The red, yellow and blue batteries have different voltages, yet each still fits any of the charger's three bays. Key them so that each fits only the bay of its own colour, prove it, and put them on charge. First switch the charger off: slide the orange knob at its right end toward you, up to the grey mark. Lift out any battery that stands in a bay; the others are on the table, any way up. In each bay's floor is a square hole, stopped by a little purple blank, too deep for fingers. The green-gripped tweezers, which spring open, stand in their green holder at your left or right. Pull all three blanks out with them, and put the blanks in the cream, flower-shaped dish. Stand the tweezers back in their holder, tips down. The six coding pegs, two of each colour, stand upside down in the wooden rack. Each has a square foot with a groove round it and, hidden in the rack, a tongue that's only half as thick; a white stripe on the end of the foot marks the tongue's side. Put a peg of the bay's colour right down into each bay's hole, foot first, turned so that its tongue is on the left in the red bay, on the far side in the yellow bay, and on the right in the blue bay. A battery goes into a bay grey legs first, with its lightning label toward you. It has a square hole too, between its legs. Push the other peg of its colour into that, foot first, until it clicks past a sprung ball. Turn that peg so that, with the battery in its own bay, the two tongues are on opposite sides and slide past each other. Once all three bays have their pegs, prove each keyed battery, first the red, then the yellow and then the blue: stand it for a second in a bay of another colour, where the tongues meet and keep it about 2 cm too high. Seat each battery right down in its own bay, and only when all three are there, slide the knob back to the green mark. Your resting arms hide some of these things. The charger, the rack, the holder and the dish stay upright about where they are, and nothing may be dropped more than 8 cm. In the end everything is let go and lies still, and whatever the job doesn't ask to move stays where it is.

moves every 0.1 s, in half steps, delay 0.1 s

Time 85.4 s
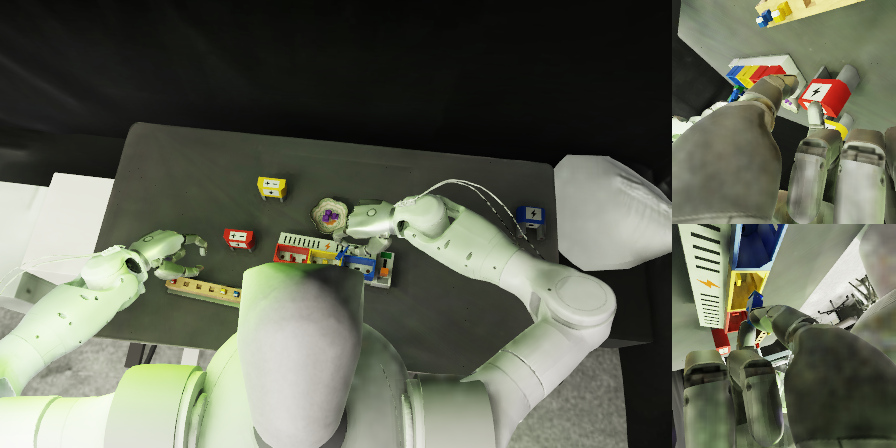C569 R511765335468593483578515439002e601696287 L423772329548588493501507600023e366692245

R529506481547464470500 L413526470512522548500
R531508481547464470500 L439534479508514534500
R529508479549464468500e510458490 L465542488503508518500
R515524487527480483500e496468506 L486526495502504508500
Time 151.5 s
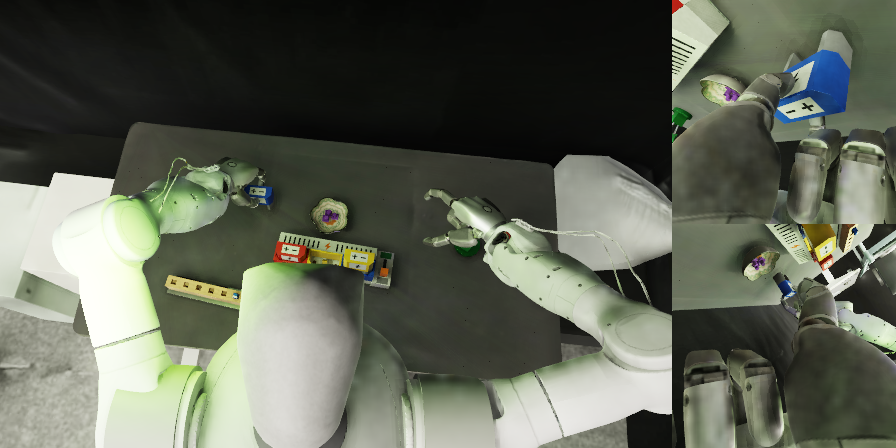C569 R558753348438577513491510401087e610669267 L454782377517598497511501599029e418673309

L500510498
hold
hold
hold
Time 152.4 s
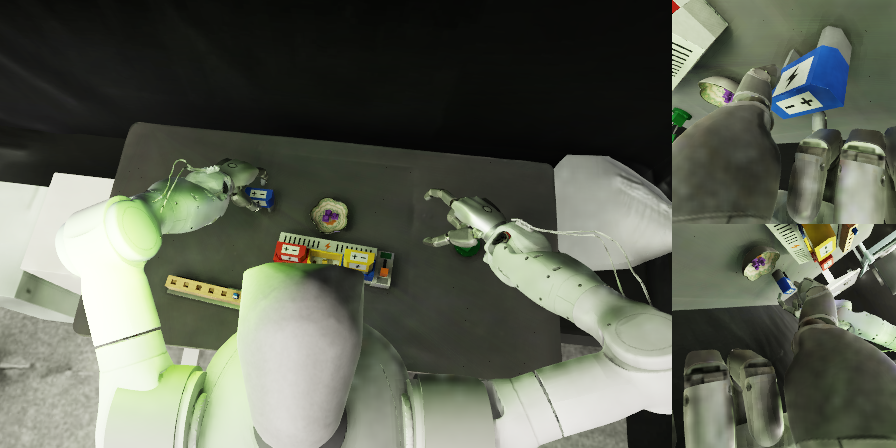C569 R558753348438577513491510401087e610669266 L454783377518598497511502599055e418674309

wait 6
L494464502
L490428502
L488452456502500496465
L486492409500502494465
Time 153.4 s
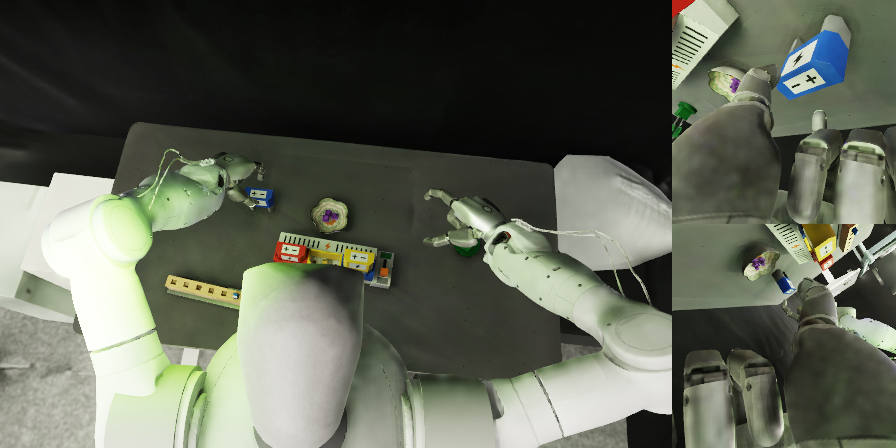C569 R558753348438577513491510401087e610669266 L453775375518598496511502599045e415668307

L483502397498502494490
L487500398500502492500
L487500396500502492500
L485500397500502492500
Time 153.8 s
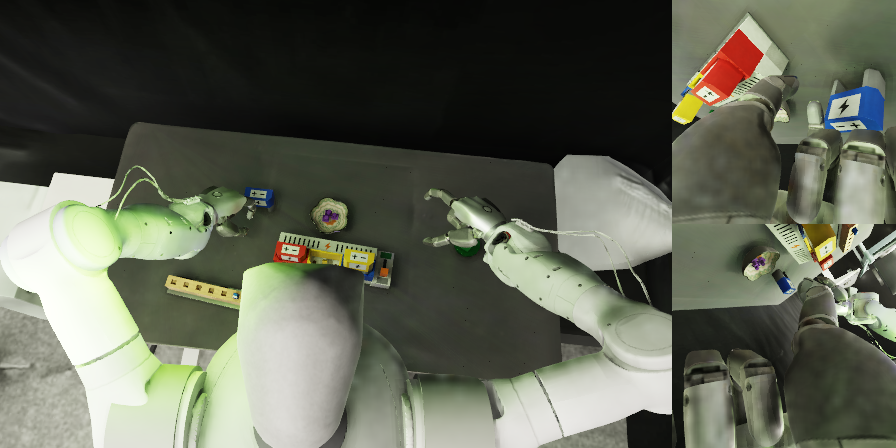C569 R558753348438577513491510401087e610669266 L450775352524597494513503599021e408660301

L485500399500502492500
L487502398500502492500
L487502396500502492500e465496474
L487502396498502492500e459502472
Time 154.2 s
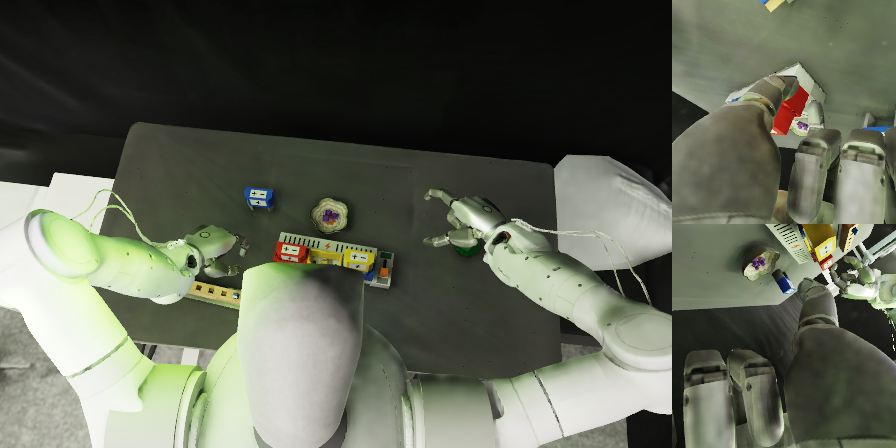C569 R558753348438577513491510401087e610669266 L447776328529595493516502599021e403658296

L491520424500502494500
L494540450500502496500
L497526474e480530501
L498506494e480510491
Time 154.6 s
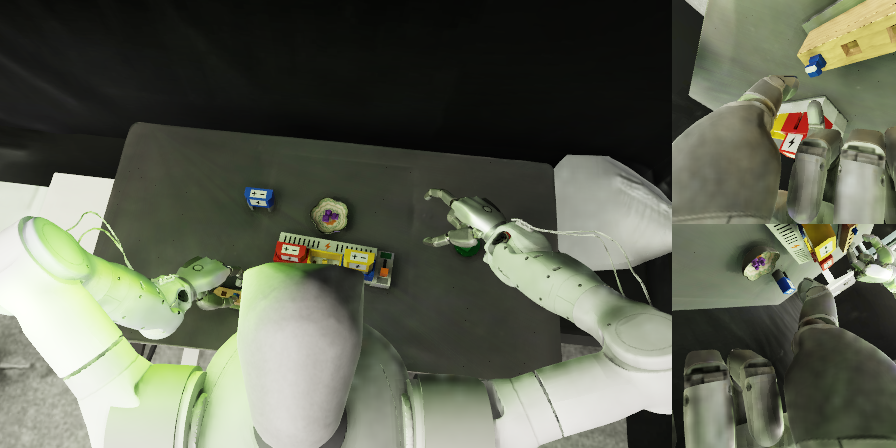C569 R558753348438577513491510401087e610669266 L446781313533594492518503598021e398661295

hold
hold
hold
L500512500
L500526500504500498500
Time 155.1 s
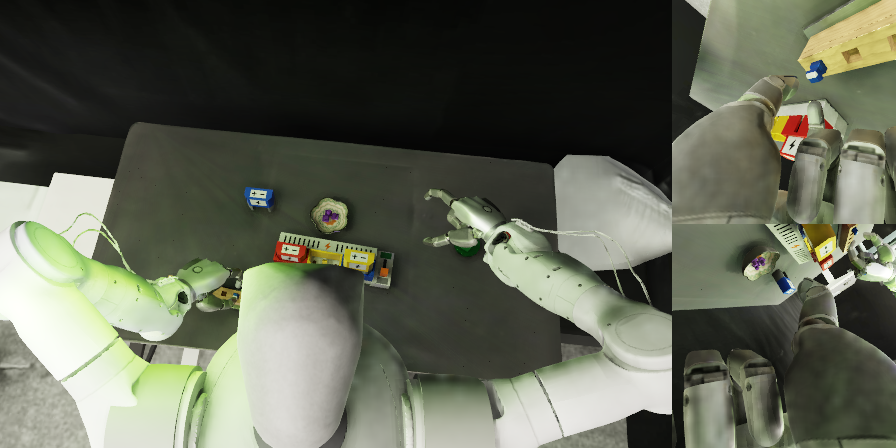C569 R558753348438577513491510401087e610669266 L446781313533594491518503598021e396663294

L500530496e474542495
L498530496502500500500e463542488
L498518498502500500486
L500504498500500500486
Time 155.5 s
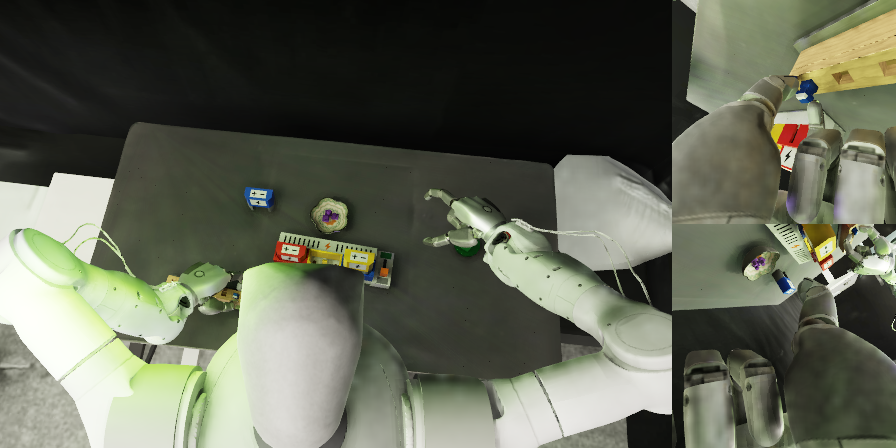C569 R558753348438577513491510401087e610669266 L445787313534594494518500598017e392670294

hold
hold
hold
hold
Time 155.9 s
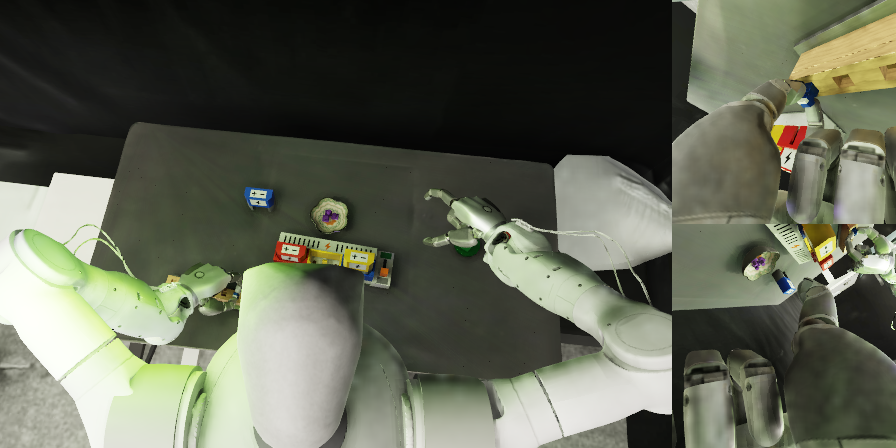C569 R558753348438577513491510401087e610669266 L445788313534594494518500598009e391670294

L500486500
L500470500
L500464500e468478457
L500466500e462482452
L500466502
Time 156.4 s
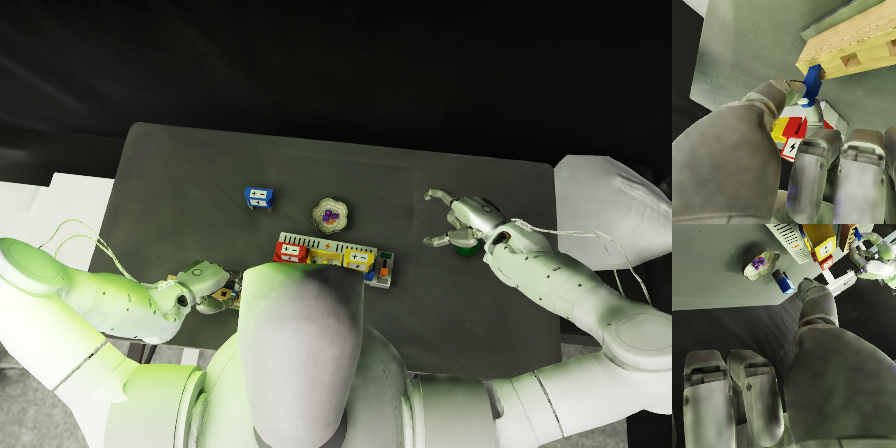C569 R558753348438577513491510401087e610669266 L445781313534594494518500598009e388666289

L500464502
L500480500
L500496500e491502488
Le492504492
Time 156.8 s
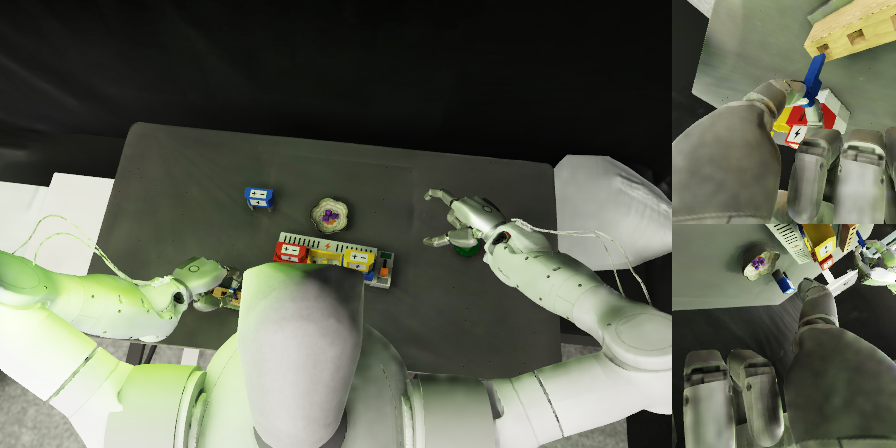C569 R558753348438577513491510401087e610669266 L445776313534594494518500598009e386662284

hold
hold
hold
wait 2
R490498496475504517460 L534476500495498478493
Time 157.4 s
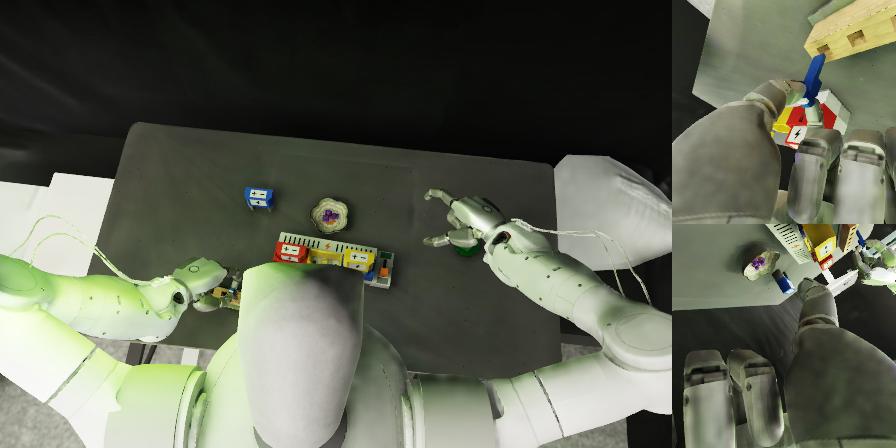C569 R558753348438577513491510401087e610670267 L445776313534594494518500598009e385663283

R480498493452510536460 L568450503488496456493
R477498489448512540466 L590450508484494445493
R477498489448512538481e504526506 L605458511481492439493
R478498491448512538494e502528510 L603460519484494445493
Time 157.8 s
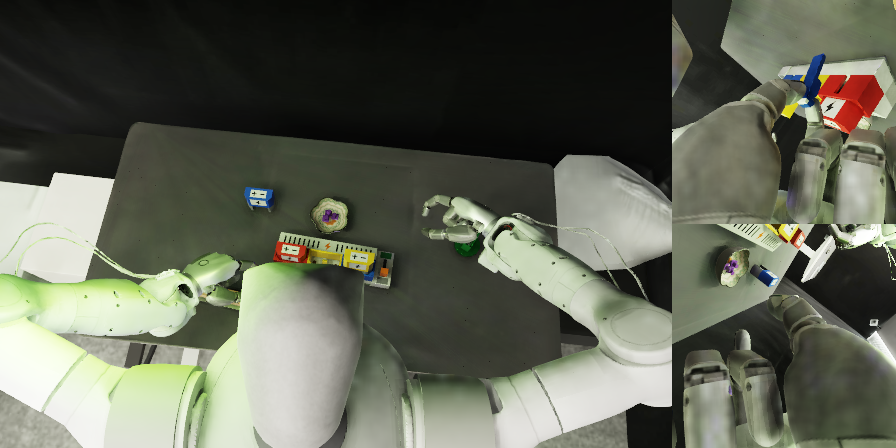C569 R554753347422563497486479403034e610671269 L459768314559580488516503599009e379669279

R480500491446512540500 L599460530486496453493
R478500491448510540500 L598458542488496462493
R478500491448512540500 L594456552491498470493
R477498489446512540500e497524516 L595454556491498472493
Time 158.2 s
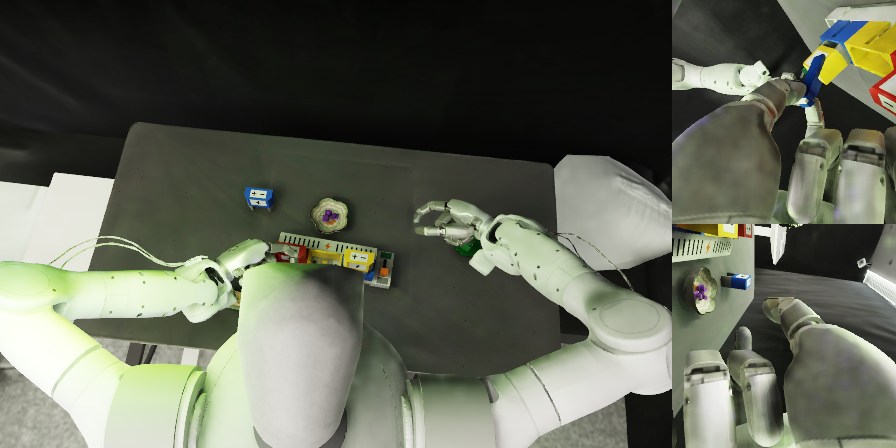C569 R549752345405527485493434425026e609676273 L483757323586549484513509599009e383684288

R477498489448510538500e497524514 L597456556491498474493
R480500491448512538500 L597456556493500472493
R478500491446512540500 L597454556493500472493
R477500489446510540500 L597454556491498474493e556552536
